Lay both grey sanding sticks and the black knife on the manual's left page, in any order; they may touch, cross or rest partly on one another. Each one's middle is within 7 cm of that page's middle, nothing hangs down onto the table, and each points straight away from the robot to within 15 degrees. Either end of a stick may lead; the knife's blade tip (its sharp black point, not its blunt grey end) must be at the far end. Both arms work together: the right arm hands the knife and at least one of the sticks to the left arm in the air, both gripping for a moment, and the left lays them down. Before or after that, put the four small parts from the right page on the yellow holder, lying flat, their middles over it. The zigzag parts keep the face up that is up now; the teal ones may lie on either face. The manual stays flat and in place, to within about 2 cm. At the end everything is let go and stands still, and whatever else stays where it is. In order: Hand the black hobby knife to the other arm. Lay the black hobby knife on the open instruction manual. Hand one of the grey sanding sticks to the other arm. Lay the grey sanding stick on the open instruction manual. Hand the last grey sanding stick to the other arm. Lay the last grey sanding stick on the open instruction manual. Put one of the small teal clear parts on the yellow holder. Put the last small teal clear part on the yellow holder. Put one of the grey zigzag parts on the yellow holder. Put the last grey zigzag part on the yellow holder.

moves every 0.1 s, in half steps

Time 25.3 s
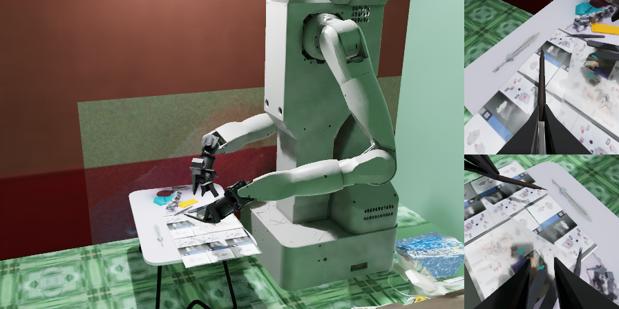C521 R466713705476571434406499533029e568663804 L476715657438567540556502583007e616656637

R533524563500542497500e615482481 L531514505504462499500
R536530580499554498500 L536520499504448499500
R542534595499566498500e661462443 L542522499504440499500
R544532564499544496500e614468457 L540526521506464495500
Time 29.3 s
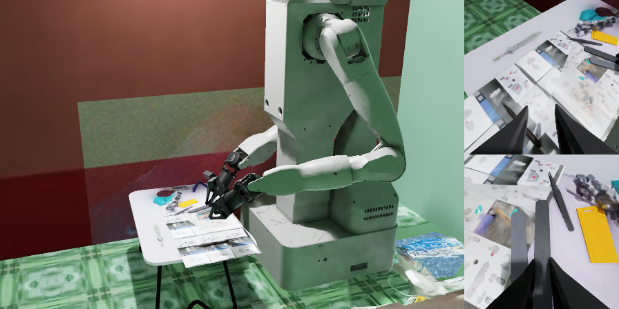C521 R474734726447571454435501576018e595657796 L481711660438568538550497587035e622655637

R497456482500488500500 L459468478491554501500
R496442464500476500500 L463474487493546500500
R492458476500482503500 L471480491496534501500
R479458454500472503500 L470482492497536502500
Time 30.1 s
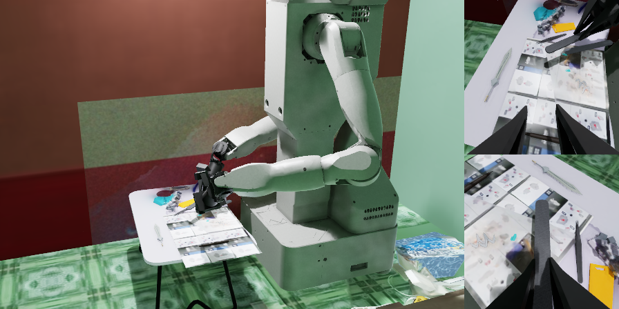C521 R470721710467571438412500547018e575662805 L472705659466570563588500548036e597648616

R498480442499464498500 L478490496497526500500
R486476453498472501500 L490494500499518498500
R475474452500468503500 L483492497498514501500
R479478458500472503500 L486490495500506503500
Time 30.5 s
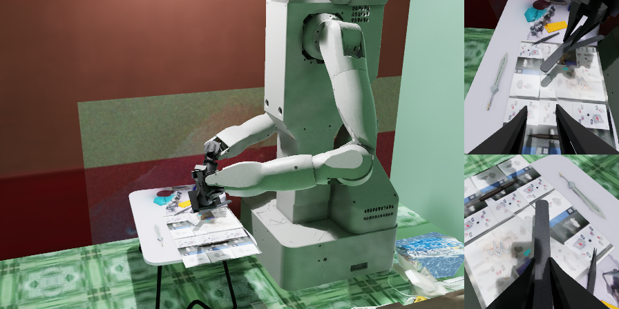C521 R469718699482571432404501526018e561664807 L470704659473570566593500538036e591647613

R484480447500468503500 L492496499498510501500
R483480453500472503500 L497500500497508500500
R484480445498468501500 L497502500
R482480451497470502500 L497498500
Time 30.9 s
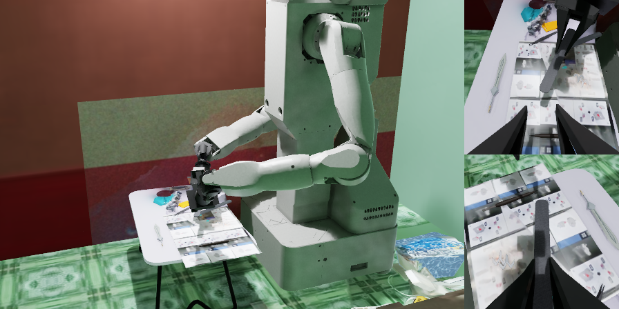C521 R468716689498571430400502505018e545664804 L470704659476571566594500534036e589647613

R475480449498468504500
R483482453500470503500
R483484446498468501500
R487486458498476501500
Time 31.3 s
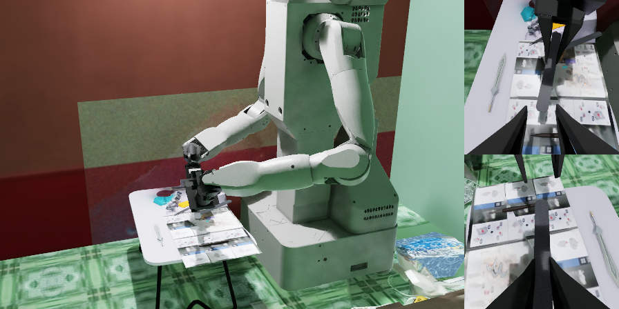C521 R465714680512571431401501484018e531663799 L470704659476571566594500534036e589647613

R485486452498474501500
R495488459498476501500
R496488461498480501500
R494486467498484501500
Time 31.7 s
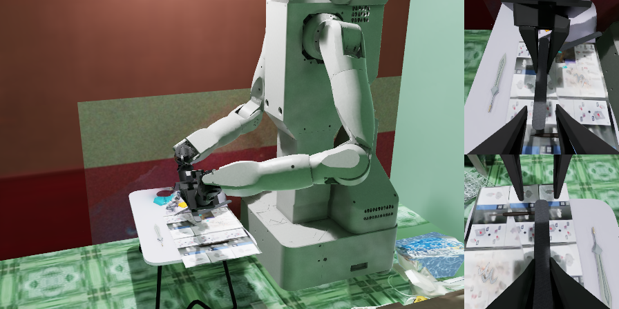C521 R463713674522571433405500470018e521662793 L470704659476571566594500534036e589647613

R500490480497490500500
R502494489
R508496494
R511498495
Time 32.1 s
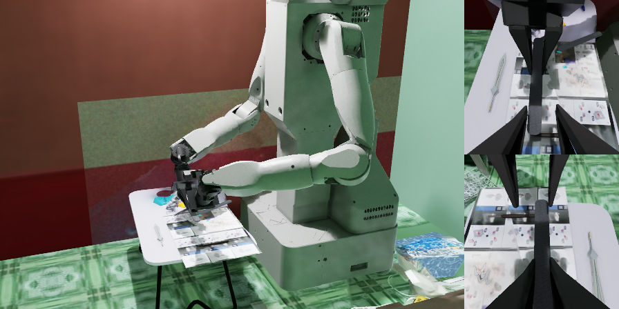C521 R462712672523571434406500467018e519662791 L470704659476571566594500534036e589647613

R512498496
R510498497
R508500497
R506500498
R503498498
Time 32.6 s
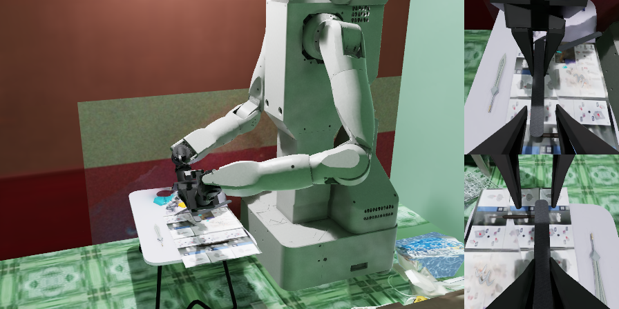C521 R463712672523571433406500467018e519662791 L470704659476571566594500534036e589647613

hold
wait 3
L496510505
L491520509
L488532514
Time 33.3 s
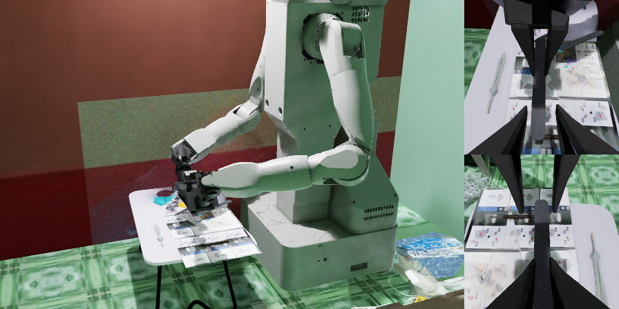C521 R463712672523571433406500467018e519662791 L469706660477571566594500534036e588648614

L484540519
L486530515
L488518511
L492506503501498502495
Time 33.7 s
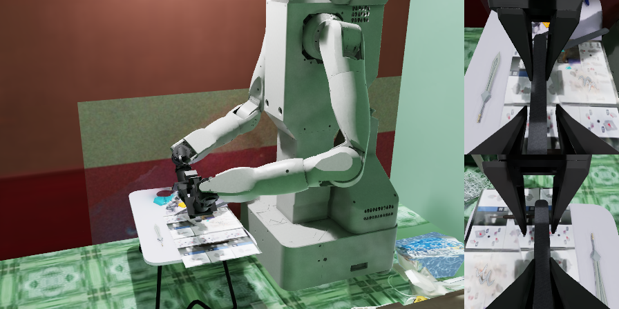C521 R463712672523571433406500467018e519662791 L467712663477571567594499534036e586650618

L493500497501498502495
L496500495500500500490
L500502497500500500490
L499500498500500500490
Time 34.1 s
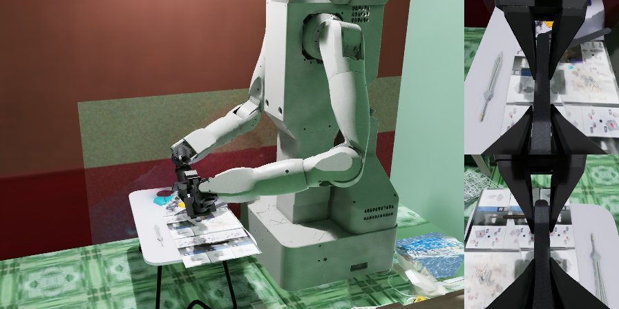C521 R463712672523571433406500467018e519662791 L467712663476571566594500534021e585650618

L499500498500500500490
L499500498500500500490
L499500498500500500491
L499500498500500500495
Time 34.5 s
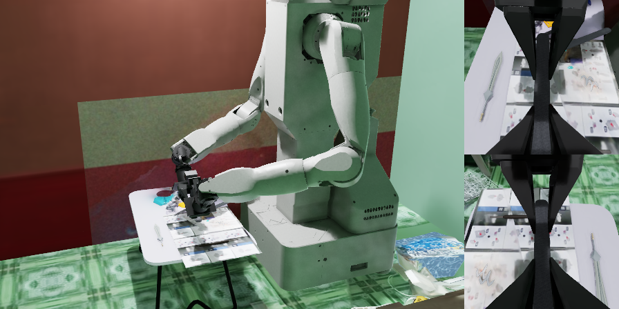C521 R463712672524571433406500467018e519662791 L467712663476571566594500534018e585650618

L500500500500500500495
R500500500500500500523 L500500500500500500495
R500500500500500500523 L500500500500500500505
R498486514500502500516
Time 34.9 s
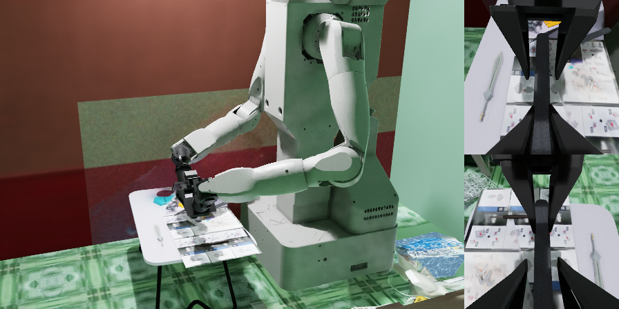C521 R463712672524571433406500467039e520662792 L467712663477571566594499534018e585650618

R493470527
R505478551500516500500 L506502495500488500500
R503494555503522500500 L506502495500488500500
R524508564503526498500 L520506498502484499500
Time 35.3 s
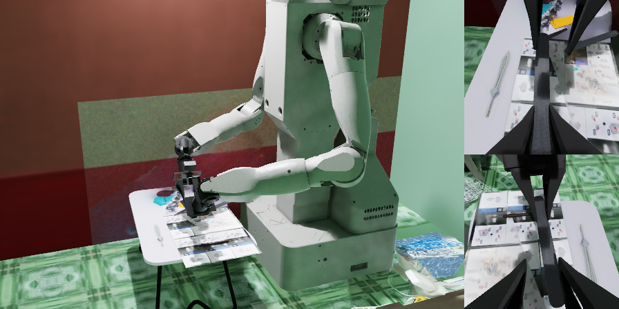C521 R462707680515571431403499478040e525662799 L466711661471571564592501540018e588650618

R532510551503520498500 L518508501502488499500
R536516550500524497500 L529510496502476499500
R528516556500532500500 L525510494500476497500
R528514559500534500500 L536512496500470497500
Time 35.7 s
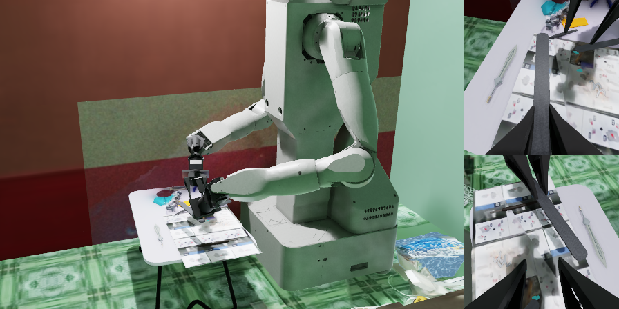C521 R466709690501571429400499497040e539663807 L468712659460571559583502555018e596651620

R545524562502532496500 L532516496500474497500
R537520540502520496500 L528510504503488498500
R534518537500522497496 L527512503503480498500
R521510546498530501500 L519504491500474500500
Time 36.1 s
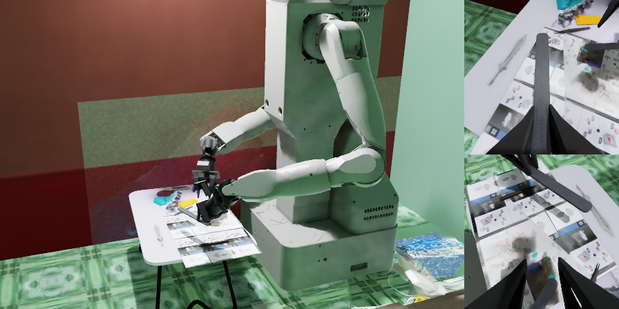C521 R471712699489571431401499515038e556662812 L471713656451571551573502568018e604652623

R526510556497536500500 L534512495502468499500
R547528562501534494500 L535518507503474498500
R554530557501536494500 L539520506505468496500
R547526555499534496500 L530514500503472498500
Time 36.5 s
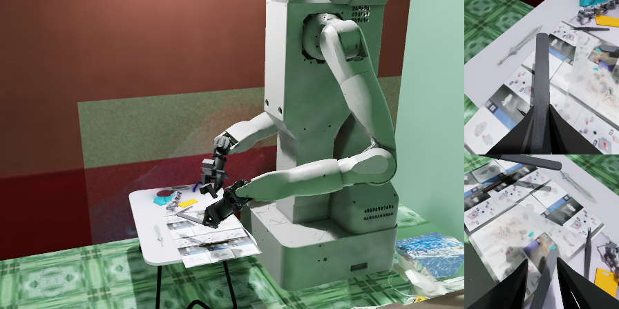C521 R477716712472571436408499539037e576659813 L476716653441571539556502583018e615654630

R543520555498536497500 L533512498502464499500
R536520556499534498500 L530514503503474498500
R539528561499538498500 L540518503504464499500
R547540568500542497500 L545524494503448498500
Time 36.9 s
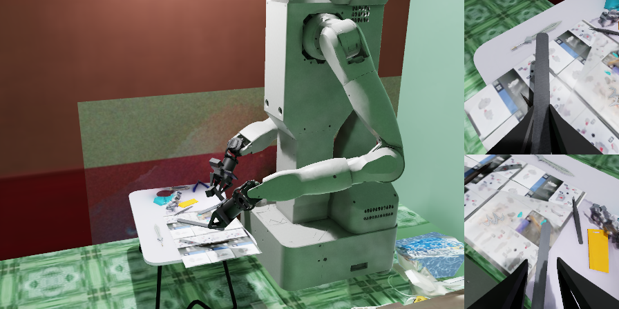C521 R482721725455571445422499562037e594654810 L481717648432571521533503594018e623656641

R538538542499528496500 L548526488503442498500
R524522510499508496500 L543526515508462497500
R498508497 L539524513507464500500
R488502501 L525512497503472500500
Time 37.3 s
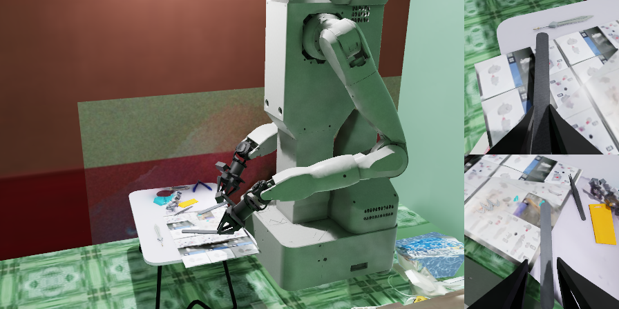C521 R487725727453572448427501568037e603651806 L488722647429571502503501600018e631658661

R490506503 L527514486500466500500
R494506502 L522514504503474500500
R496510501 L529518499504466499500
R496506501 L522516504504474499500
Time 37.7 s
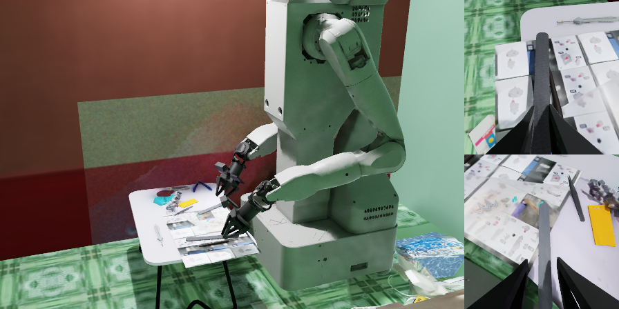C521 R487726728453571448427501568037e602651806 L492725644431571486482501598018e632659675

R496506501 L524522495503472500500
R496506501 L523532498503470500500
R496504501 L522540496502478499500
R496502501 L511542512503492498500
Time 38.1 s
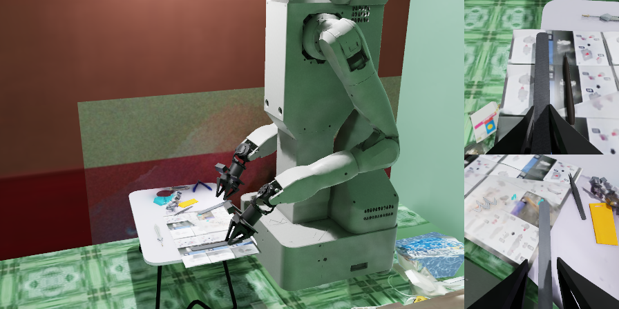C521 R487727728453571448426501568037e602651806 L496730643434571475466501594018e631659686

R494500499 L504528509
R494500499 L503516498
R494498499 L498504497
R494498502
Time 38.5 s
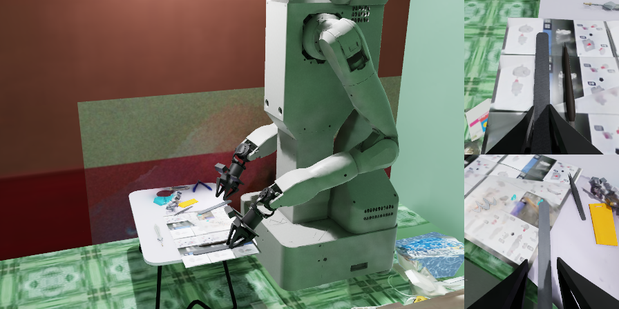C521 R487727728453571448426501568037e602651806 L496733643435572476466500594018e630659687

R496500501
hold
hold
hold
hold
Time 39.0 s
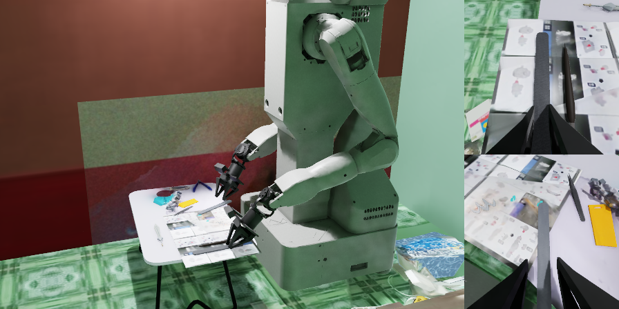C521 R486727727453571448427500568037e602652806 L496733643434571476466500594018e630659687

R501512502500502500500 L500498500501500502514
R501524504 L502500499500500500513
R500534503 L503496500500500500509
R498536501 L503492500
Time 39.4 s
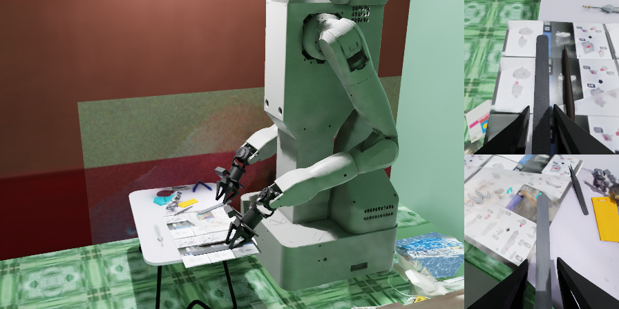C521 R487731728452571449427500568037e601652805 L496733643434571476466500594030e630659687

R497526500 L498470501500504500500
R497516500 L500452503500506500500
R499508498500500500495 L490444507500520500500
R502508499499500498495 L481448514500534500500
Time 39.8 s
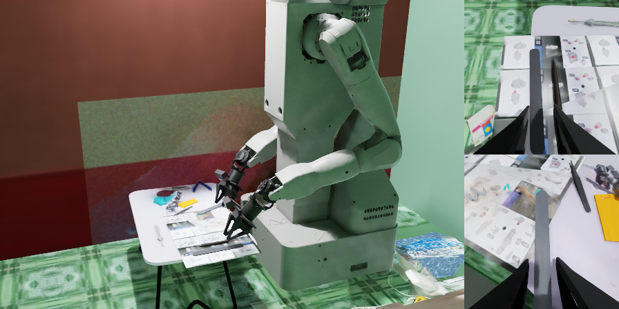C521 R486734728452571448427500568033e600653805 L494724646432571483475499597031e632658681

R501506502500502500490 L474456512497546500500
R500502500500502500490 L466458507496552501500
R501504502502502499490 L460458507496556501500
R501504502502500499490 L460458509496560501504e470486349
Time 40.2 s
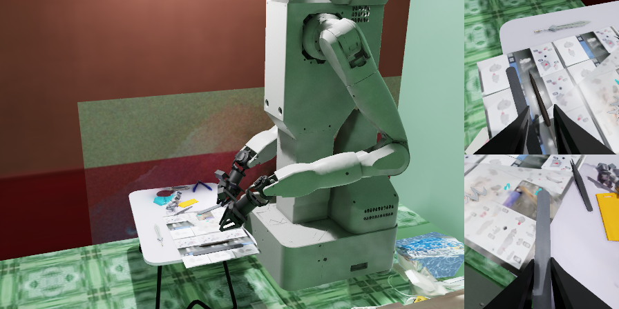C521 R486735728452570448427501568020e600653804 L488717650430571507508498600031e632657660

R500488503500500500490 L458458511496562501506e456480347
R498474504500500500491 L455460510496564501500e441476347
R490460475498492501495 L454462508496566501500e427474352
R483452443494480502495 L454464504494566502500e418472367
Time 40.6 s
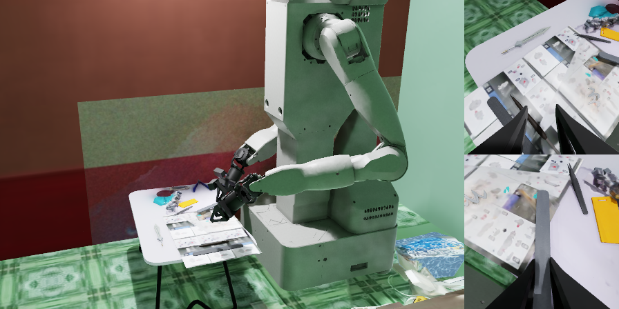C521 R486732726454571447425501566018e599653805 L482712656438570534546497589036e623654637

R473458408490466503495 L451466501494564502500e412472386
R466468429489474505505 L464476491494540502500e435480424
R455474431490474507500 L466478497497542502500e434480437
R472486448494480502500 L479486498498528501500
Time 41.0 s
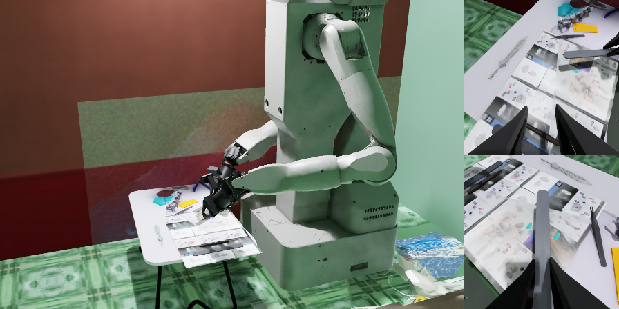C521 R480725711463566434414503551018e586659805 L477707658451570551571499571036e610651622

R482488434496470501500 L470488500497530502500
R478482439495472504500 L480490500498522501500
R468474429494468505500 L474488504498528501500
R468476442494472505500 L478488496497522502500
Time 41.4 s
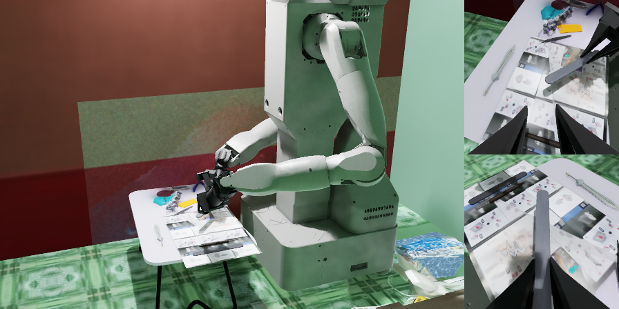C521 R477723698477563426406504533018e572662805 L473706660461570559583499556036e601649618

R466478443498468504500 L472488498497530502500
R474478450501470504500 L480488500498520501500
R474478444501466504500 L474490502498526501500
R472476451498470504500 L481490501498518501500
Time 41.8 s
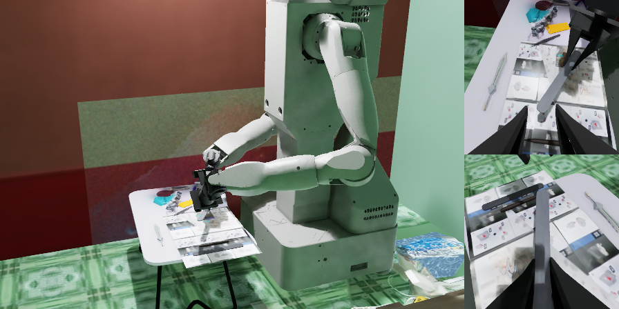C521 R474720687494563423401503511018e556665802 L471705661472570565592499540036e593648615

R464474457502468506500 L480492497498512501500
R474478467504474505500 L489494495
R471476467504470505500 L494498502500510500500
R480480472502474503500 L495500504500508500500
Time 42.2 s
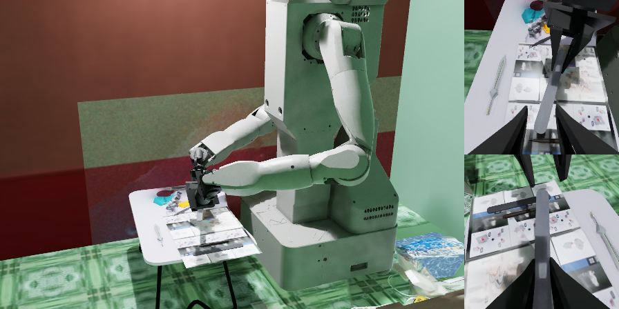C521 R469717680507565424400501491018e541665799 L469704661476571567594499535036e589647614

R483488480504480502500 L493498500
R483484483504482502500 L496498501
R491488491501488502500
R498494497
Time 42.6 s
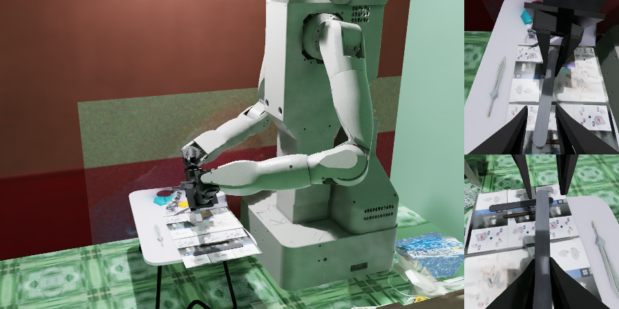C521 R466714677513566426402499482018e532664797 L468704661476571567594500534036e588647614

R504498499
R508500501
R507500500
R506500501
